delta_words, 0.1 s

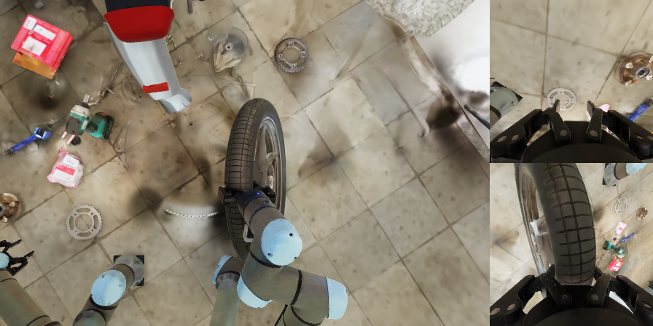R 4 840 -34, -27 90 34, -96 -29 0, 82. L -848 1195 -299, 28 91 29, -72 0 69, 64. Camera 1374, 2 100 3, 100 -2 0

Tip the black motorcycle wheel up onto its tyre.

R right 16 up 5 away 1 tipleft 2 close 22 L right 0 open 1
